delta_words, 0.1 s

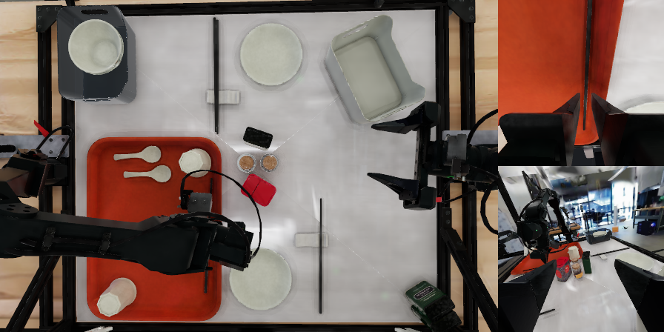R 206 523 26, -99 6 14, 15 17 97, 79. L -113 658 -154, -1 97 -24, 100 -1 -6, 13. Camera 697, -3 100 0, 100 3 0

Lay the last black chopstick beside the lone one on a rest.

R right 0 tipaway 0 open 1 L down 19 near 1 tipaway 0 close 1
